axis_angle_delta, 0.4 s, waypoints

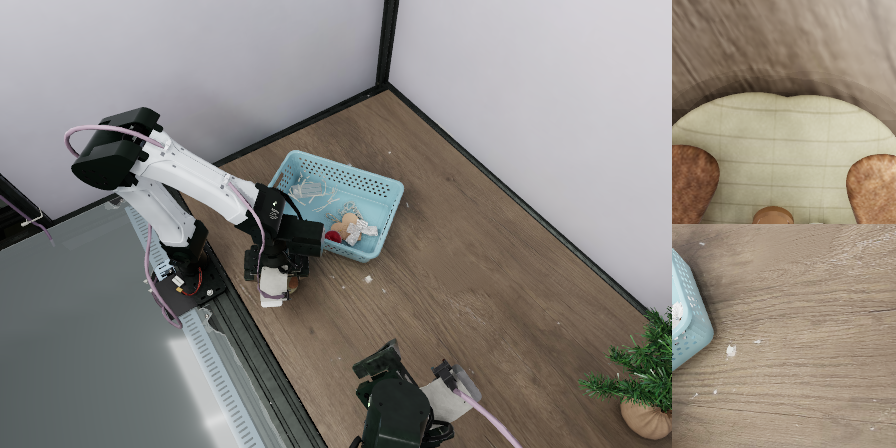R 189 -173 242, 69 40 -60, 10 -88 -46, 94. L 143 164 22, -3 -1 -100, -87 50 2, 87. Camera 29 -214 832, 31 44 -84, 82 -57 0

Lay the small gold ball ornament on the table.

right position: 0.0 0.0 0.0
left position: 1.1 -0.1 10.7; rotation: 0.00 0.12 0.99 19.4; gripper: 8.8
